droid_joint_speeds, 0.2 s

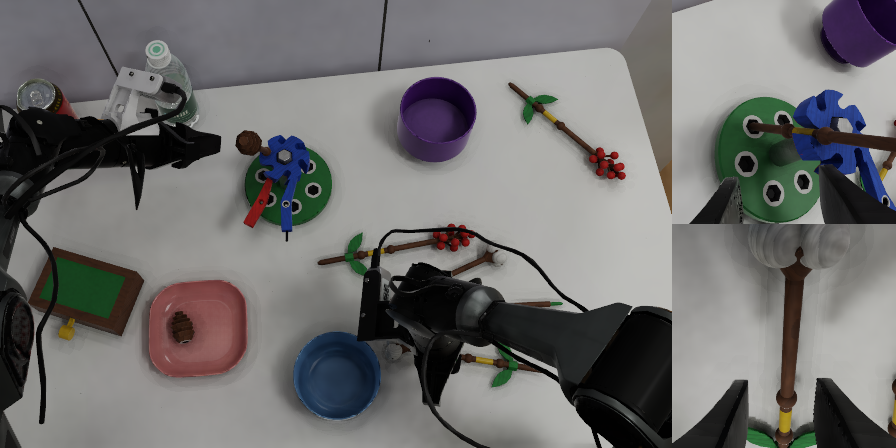R joints 44 102 -48 -11 52 -23, 189 -160 53, -7 -22 -97, 97 -26 -1, 30. L joints -3 124 -91 -59 56 56, 480 120 143, 25 -74 -63, -51 -65 56, 37. Camera 17 -1 1018, 35 -4 -94, -12 -99 0

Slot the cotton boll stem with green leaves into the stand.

[-0.03, 0.16, 0.08, -0.02, -0.23, 0.08, 0.72, -0.12, -0.41, 0.07, 0.24, -0.10, -0.43, 0.66]
